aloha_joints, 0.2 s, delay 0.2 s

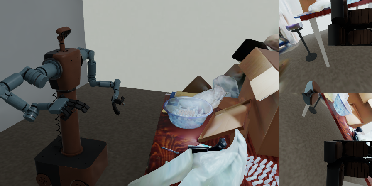R joints 66 -13 56 111 -79 -77 -13, 372 -520 191, 39 44 -81, -81 59 -6, 144, tips -79 -43 124, -125 -203 93, -100 -216 88, -14 -82 61, 6 -92 52. L joints -80 -74 -125 78 -77 -107 -2, 361 373 -130, 81 34 -47, 33 -94 -11, 147, tips -81 47 121, -118 211 87, -92 222 82, -12 83 61, 8 92 53. Torso joints 0. Base. Camera 1142 -1885 873, -25 91 -34, 96 26 0
[-1.401, -1.286, -2.185, 1.364, -1.350, -1.863, -0.032, 1.00, -0.081, 0.047, 0.121, -0.118, 0.211, 0.087, -0.092, 0.222, 0.082, -0.012, 0.083, 0.061, 0.008, 0.092, 0.053, 1.144, -0.220, 0.969, 1.942, -1.376, -1.341, -0.234, 0.99, -0.079, -0.043, 0.124, -0.125, -0.203, 0.093, -0.100, -0.216, 0.088, -0.014, -0.082, 0.061, 0.006, -0.092, 0.052, 0.000, 0.000, 0.000, 0.000]

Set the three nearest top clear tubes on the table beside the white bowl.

[-1.401, -1.286, -2.185, 1.364, -1.350, -1.863, -0.032, 0.99, -0.081, 0.047, 0.121, -0.118, 0.211, 0.087, -0.092, 0.222, 0.082, -0.012, 0.083, 0.061, 0.008, 0.092, 0.053, 1.144, -0.220, 0.969, 1.942, -1.375, -1.341, -0.234, 0.99, -0.079, -0.043, 0.124, -0.125, -0.203, 0.092, -0.100, -0.217, 0.087, -0.014, -0.082, 0.062, 0.006, -0.092, 0.053, 0.000, 0.019, 0.002, 0.018]
